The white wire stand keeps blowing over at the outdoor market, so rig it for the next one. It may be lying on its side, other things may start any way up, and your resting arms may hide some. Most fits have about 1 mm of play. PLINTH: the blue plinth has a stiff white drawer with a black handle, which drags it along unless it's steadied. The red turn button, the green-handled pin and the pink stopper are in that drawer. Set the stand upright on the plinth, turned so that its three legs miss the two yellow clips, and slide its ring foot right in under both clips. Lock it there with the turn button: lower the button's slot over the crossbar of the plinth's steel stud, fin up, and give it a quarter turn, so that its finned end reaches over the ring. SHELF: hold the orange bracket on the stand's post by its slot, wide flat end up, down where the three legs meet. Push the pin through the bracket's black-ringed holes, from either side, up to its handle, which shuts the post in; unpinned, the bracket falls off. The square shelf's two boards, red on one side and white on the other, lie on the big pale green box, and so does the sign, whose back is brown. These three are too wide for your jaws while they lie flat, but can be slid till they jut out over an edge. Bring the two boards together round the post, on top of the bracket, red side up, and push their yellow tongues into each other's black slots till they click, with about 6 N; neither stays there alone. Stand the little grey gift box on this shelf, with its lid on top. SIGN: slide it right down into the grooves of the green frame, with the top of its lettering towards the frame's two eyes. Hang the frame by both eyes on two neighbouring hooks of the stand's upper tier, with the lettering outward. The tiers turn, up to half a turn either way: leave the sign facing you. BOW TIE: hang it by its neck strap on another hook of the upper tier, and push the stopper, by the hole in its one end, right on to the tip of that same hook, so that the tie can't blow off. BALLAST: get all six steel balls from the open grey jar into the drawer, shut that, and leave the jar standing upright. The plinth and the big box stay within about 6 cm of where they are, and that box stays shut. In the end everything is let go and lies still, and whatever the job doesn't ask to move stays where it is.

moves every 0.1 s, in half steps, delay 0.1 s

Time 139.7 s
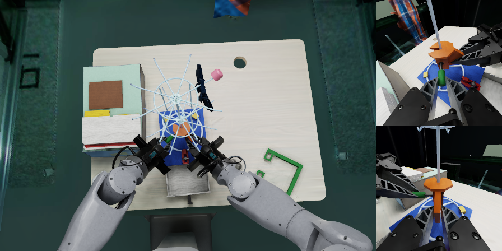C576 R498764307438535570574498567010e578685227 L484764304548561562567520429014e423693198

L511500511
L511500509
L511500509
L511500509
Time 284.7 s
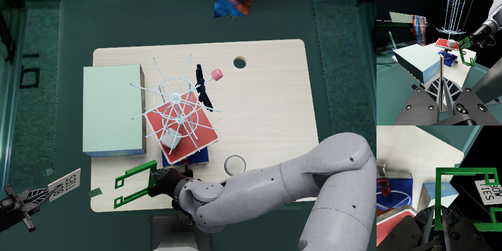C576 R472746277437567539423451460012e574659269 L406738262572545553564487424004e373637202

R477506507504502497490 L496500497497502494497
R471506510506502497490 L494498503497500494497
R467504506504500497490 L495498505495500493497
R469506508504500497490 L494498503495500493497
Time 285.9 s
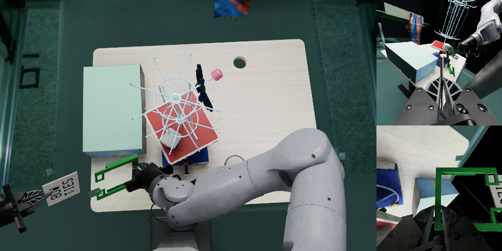C576 R459749282443568546419459459012e559665272 L405737260581538544557468424004e376646198

R480504503 L494500501495500493497
R480502503 L496500503495500495497
R488502502502500498490 L496500503497500494497
R488502502
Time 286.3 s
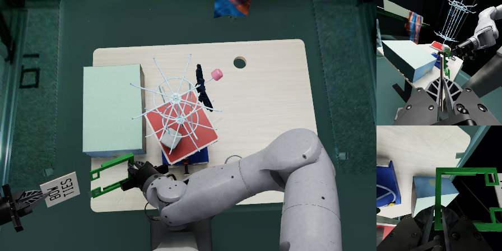C576 R456749283445568548417461459012e556666272 L404736260584535542554461425004e377649198

R486502502
R488502504502500500490
R488504502
R488502502502500498490
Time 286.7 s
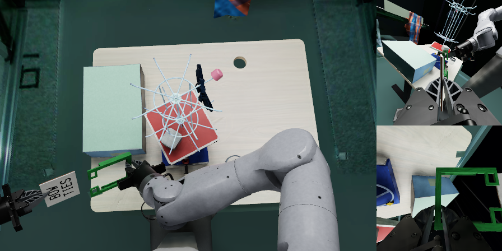C576 R454750284445568549417462459012e553667272 L404736260584535542554461425004e377650198

R488502502
R488502502
R490502503502500500490 Le495492509
R490502501 Le495492509
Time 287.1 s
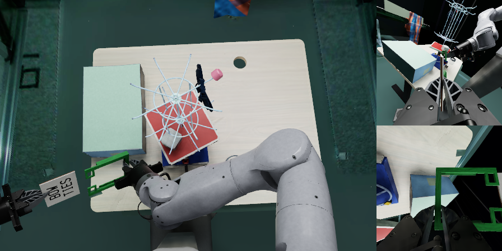C576 R452750284446568549417464459012e551667272 L404736260584534543554461425004e377650198

R488502502502500498490
R488502504
R486502502
R492502501
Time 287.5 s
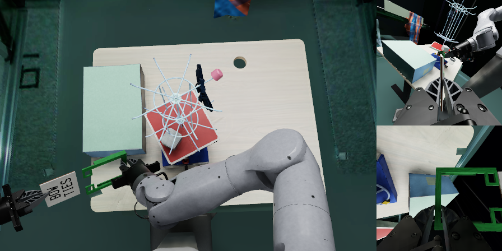C576 R450751285447568550416465459012e549668272 L404736260584534542554461425004e377650199

R496500499
hold
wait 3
L517504508498502500497
L528506514
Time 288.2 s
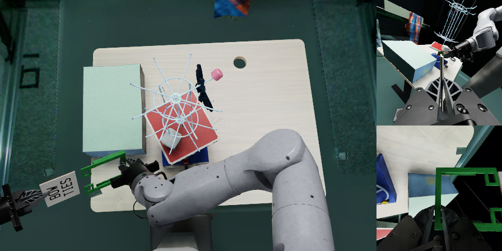C576 R450750285447568550416465459012e549668272 L405737261584535542554461425004e377650199

L532502514
L523502507
L521504505
L521506503
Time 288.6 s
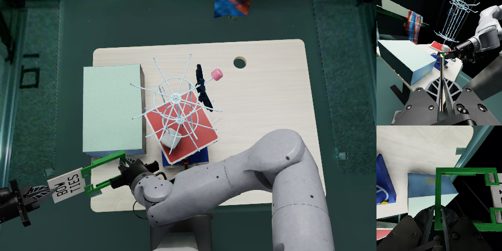C576 R450750285447568550416465459012e549668272 L409738263584535542554461425004e377650200

L519504504
L516504502
L514504502
L514504502
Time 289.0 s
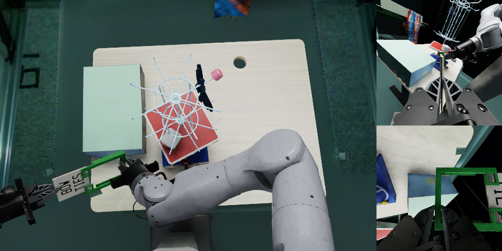C576 R450751285447568550416465459012e549668272 L412738264584535542554461425004e377651200

L514504502
L514502502
L510500501
L506500499
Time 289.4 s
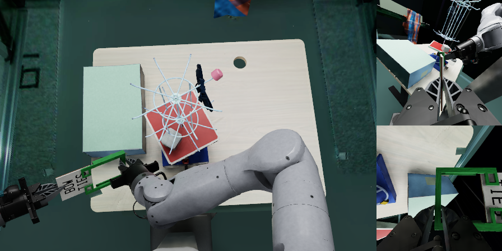C576 R450751285447568550416465459012e549668272 L414739265584535542554461425004e377651199

hold
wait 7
L504502499
L506504499
L508504503
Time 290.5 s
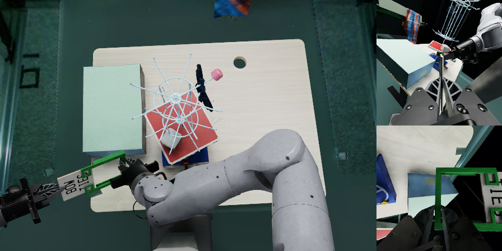C576 R450751285447568550416465459012e549668272 L415739264584535541553461425004e378652199

L509504505
L509502505
L509502505
L509504505
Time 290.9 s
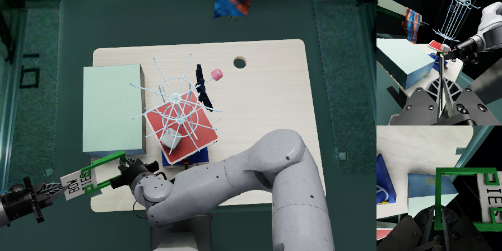C576 R450751285447568550416465459012e549668272 L416740265584535541553461425004e378652199

L509504505
L511504505
L511504505
L511504505
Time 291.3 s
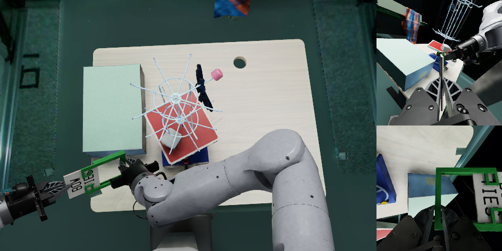C576 R450751285447568550416465458012e549668272 L418741266584535541553461425004e378653199

L508504503
L508504503
L511504505
L511504505
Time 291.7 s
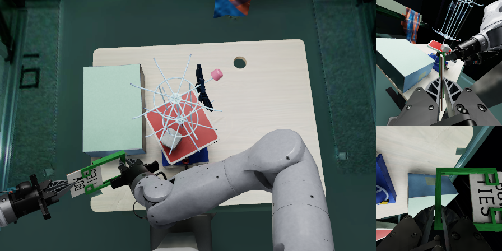C576 R450751285447568550416465458012e549668272 L420742267584535541553461425004e379655199

L510504503
L508504503
L510504503
L511504505
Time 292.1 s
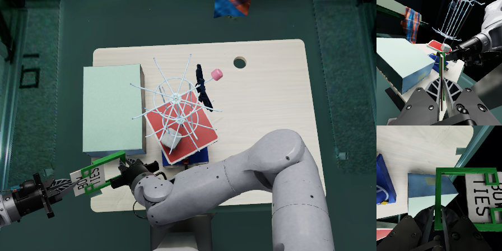C576 R450751285447568550416465459012e549668272 L422742268584535542553461425004e379655200

L511504505
L510504503
L508504503
L510504503
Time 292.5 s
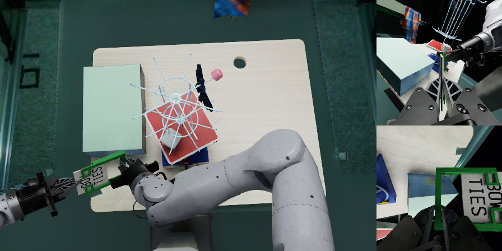C576 R450751285447568550416465459012e549668272 L424743269584535542553461425004e380656200

L511504505
L510504503
L510504503
L510504503
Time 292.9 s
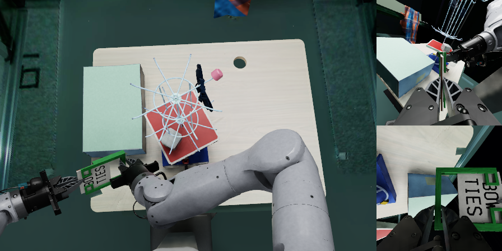C576 R450751285447568550416465459012e549668272 L426744270584535542553461425004e380658200

L510504503
L510504503
L511504505
L511504505
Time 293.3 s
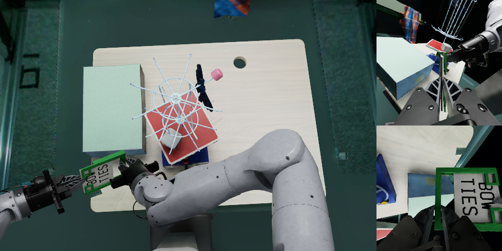C576 R450751285447568550416465459012e549668272 L428745271584535542553461425004e381659200

L510504503
L510502503
L510504503
L511504505
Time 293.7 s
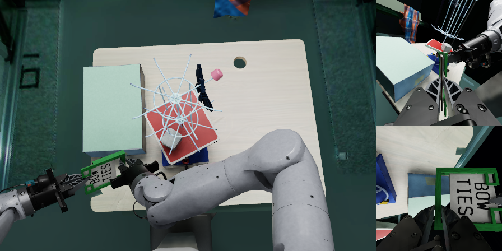C576 R450751285447568550416465459012e549668272 L429745272584535542554461425004e381660200

L510504503
L508504503
L506502501
hold
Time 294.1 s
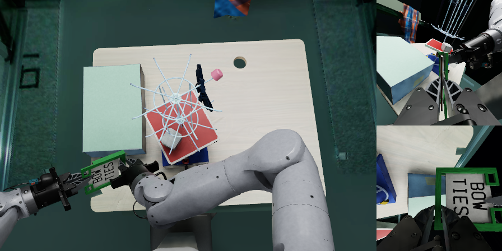C576 R450751285447568550416465459012e549668272 L431746273584535542553461425004e382661200

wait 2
L502500498498500498514
L502500498498500498510
L500500500500500500506
hold
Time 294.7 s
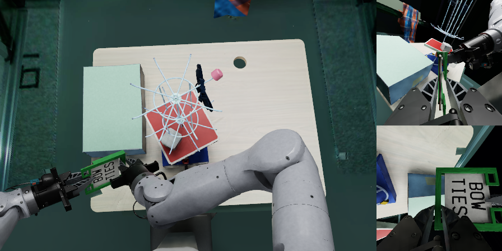C576 R450751285447568550416465459012e549668272 L431746272584535541553460425014e382661200

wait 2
L488496498
L477490493
L470490488
L470492486
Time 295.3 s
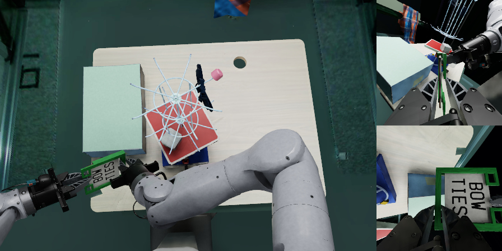C576 R450751285447568550416465459012e549668272 L429745271584534541553460425014e381659200

L470492486
L470492488
L470492488
L479496491
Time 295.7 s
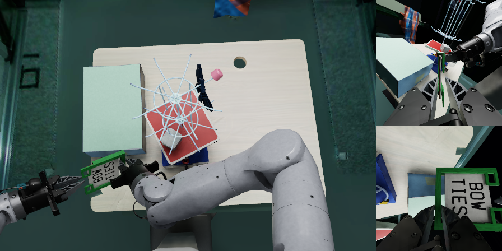C576 R450751285447568550416465459012e549668272 L424743269584534541553460425014e380656200

L483490494
L485482494502500498500
R509498493499502504490 L496480499
R521496487497502508490 L504486503502502500500
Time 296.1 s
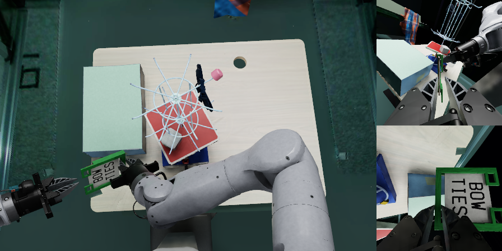C576 R450750285446568550416464459012e549668272 L422740268585534541552460425014e379654200

R530500482495502509490 L509484505504502497500
R532502484495502507490 L509484505
R530500484495500507490 L511482505502500498500
R530500484495502509490 L509482505504502497500
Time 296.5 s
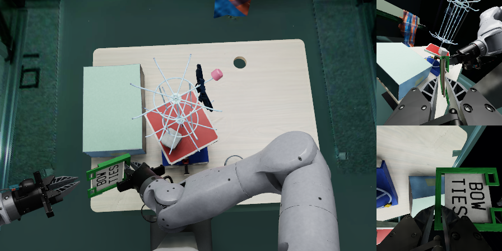C576 R454749282441565548419456460012e556668271 L424737269586531541551461423014e378652200

R530500484493502509490 L509484505
R524502487495502505490 L507488505
R525502491497502504490 L509486507502502498500
R526498484495502507490 L513480508503502496500
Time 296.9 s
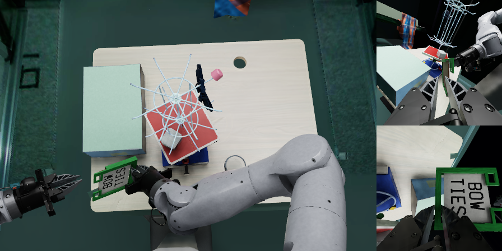C576 R458748280438563547421451462012e562667269 L426734269587530540550461422014e377651200

R532500484493502507490 L516476512505500495500
R530498484495502509490 L515476510504502497500
R532500484495502509490 L515478506504502497500
R530500482493502509490 L515478510504502497500
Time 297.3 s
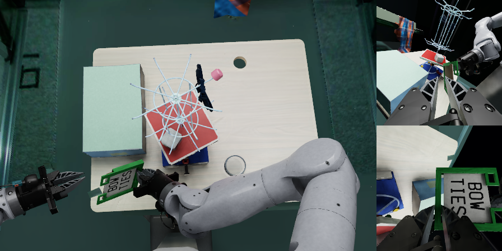C576 R463747277434560546425445464012e568667267 L430730271588526540547462420014e377650200

R532500486493504507490 L517478508503502496500
R525502489497502504490 L511482507
R525498489497502504490 L509482507504500497500
R527492488497504508490 L513480508
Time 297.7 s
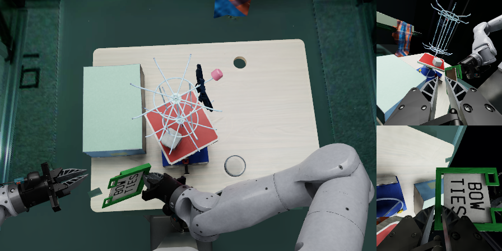C576 R467746274431557545428439467012e574666264 L433726273589523539545463419014e376649201

R531492490497504508490 L515478508504502497500
R531494488497504506490 L515478508504504497500e501504494
R531492490497506506490 L515478510504502497500e503504494
R531492488497504508490 L517478510503500496500
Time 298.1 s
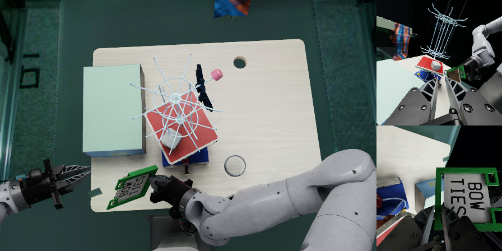C576 R473743272429553546431434470012e581664260 L436721275590521538544465417014e376648200

R531494490497504508490 L517480508503502496500
R527496492499504504490 L513482506
R552470495502512514490 L533456518507504493500
R576440498507520525490 L554430527513506488500
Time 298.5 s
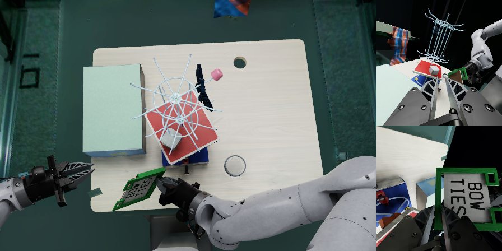C576 R478737271426545549437427472012e587662255 L441716276591517537541466415014e376648200

R570462499504518514490 L539446523511504492500
R544484500501512504490e538490453 L515478510
R525482503503508506490e527496458 L505492505
R528486500501508506490 L504492503500500498500
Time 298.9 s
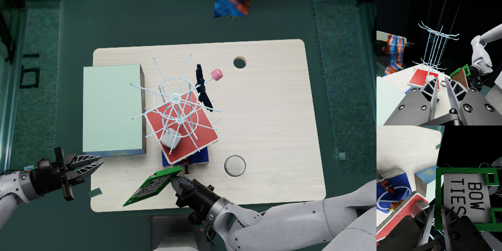C576 R488731272427538557441424475012e595658248 L447709279592512536538468413014e376647201

R526484501503508506490 L503492504
R525482503503508506490 L504492503502502498500
R522482501503508506490 L505492505
R523484503503508504490e518494465 L503494506
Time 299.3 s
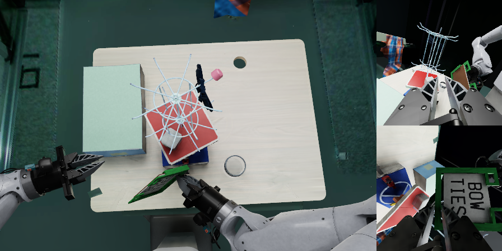C576 R492727273428532562443421476012e599657243 L448707280593510535537468413014e376648201

R520484501501508506490e519496461 L504492503
R524484501499510508490 L507490505502500500500
R522484501501510508490 L507490505
R521480503501510508490 L507490505502500498500
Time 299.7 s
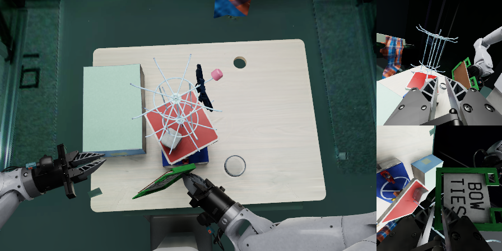C576 R497722274431526568447418477012e602655237 L449706280593510535537469412014e376648201

R520480501501510508490 L507490505
R520484501501508508490e512496468 L505490505502502498500
R517480504496514519490e509504464 L511482509504502497500
R521474503493522527490 L517476510506502497500
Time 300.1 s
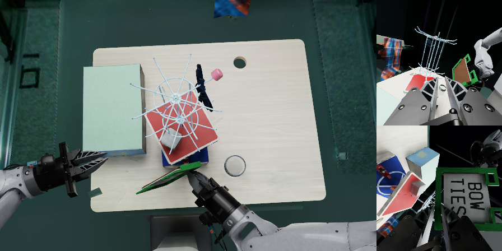C576 R499717275434520572452415480012e603655234 L451704281594508534535469412014e376648202

R510476499492520529490 L519476510505502495500
R502478500490518532490 L513480510
R496480501488518532490 L513482508504500497500
R492484499488518532490e489532461 L513482506
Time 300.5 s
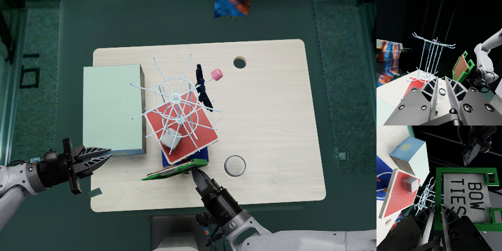C576 R501711277442510581470405491012e602658229 L454700283594505534534471410014e376649202

R490484497488518532490e486536455 L511482509504502497500
R493490495486518532490 L511482509
R492486497484516530490 L511484509504502497500
R492484499482516529490 L513484506
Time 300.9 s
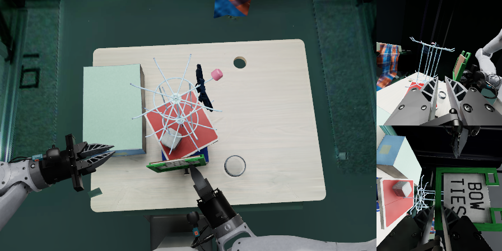C576 R500707277451505587493400501012e600664223 L457696284594503533532473409014e376650202

R492478497472512516490 L513484506504502497500
R493478495462508505490e513484488 L513482506
R498478498480504503490e511486491 L508490503
R502490498 L502496502e503508496
